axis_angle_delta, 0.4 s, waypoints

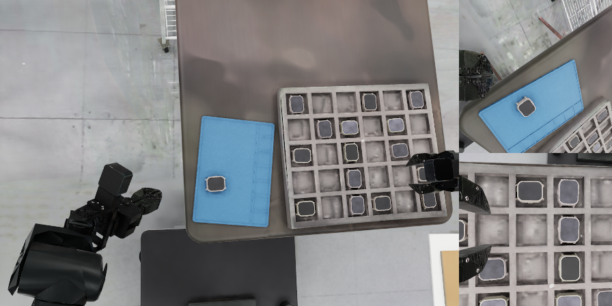R 332 -434 -92, -1 16 -99, 100 6 0, 45. L 294 228 -84, 28 -52 -81, -56 -77 30, 0. Camera 281 190 843, 12 -15 -98, -2 -99 14

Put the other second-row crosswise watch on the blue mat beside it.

right position: 0.3 -6.9 -0.8; rotation: -0.74 -0.11 -0.66 1.0; gripper: 4.4
left position: 0.0 0.0 0.0
